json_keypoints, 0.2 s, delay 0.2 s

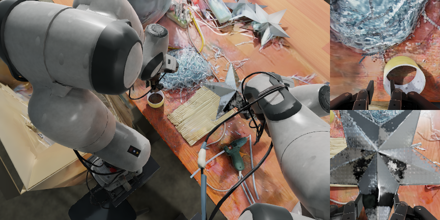R 475 45 154, 3 36 -93, 100 -9 0, 53. L 268 396 64, -16 1 -99, -3 -100 0, 32. Camera 35 28 966, 22 25 -94, 75 -66 0
{"right": {"points": [471.0, 2.0, 265.3, 438.4, 48.9, 153.7, 511.0, 42.0, 153.4]}, "left": {"points": [286.3, 395.1, 182.2, 266.9, 369.8, 63.6, 268.5, 422.1, 63.7]}}

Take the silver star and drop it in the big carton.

{"right": {"points": [471.4, 2.5, 265.3, 458.3, 47.3, 153.5, 491.7, 44.1, 153.3]}, "left": {"points": [288.8, 375.3, 252.1, 280.2, 327.5, 132.4, 302.8, 420.7, 132.0]}}
